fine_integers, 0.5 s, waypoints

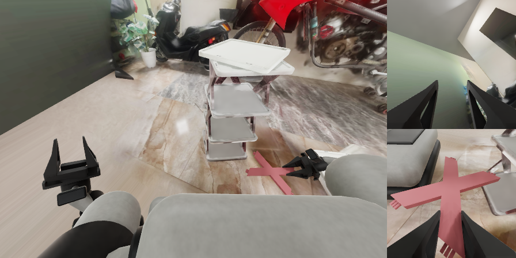R 343 -349 189, -2 89 -46, 100 3 0, 32. L 255 361 488, 57 -4 82, 52 -76 -40, 46. Base. Camera 64 58 733, 70 2 -71, 2 -100 -1
34328,-34915,18914,-15270,-15664,-9318,3204,25509,36139,48803,-7153,3215,-23461,4551,0,0,0

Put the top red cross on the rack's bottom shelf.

44519,-26694,11073,-17647,-12828,-10966,0,25508,36147,48801,-7167,3208,-23463,4670,1,-1,0
